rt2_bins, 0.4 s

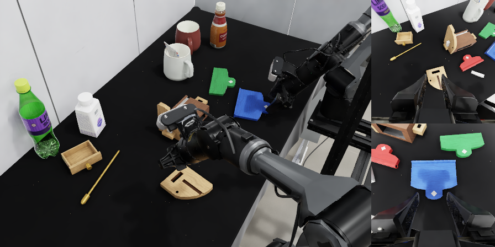R 166 -209 35, 52 15 -84, 25 -97 -2, 62. L 261 176 142, 51 -28 -81, -48 -88 0, 32. Camera -2 635 787, 33 -61 -72, -88 -48 0

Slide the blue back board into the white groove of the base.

0 132 129 121 128 128 128 97 128 128 128 128 128 126 172
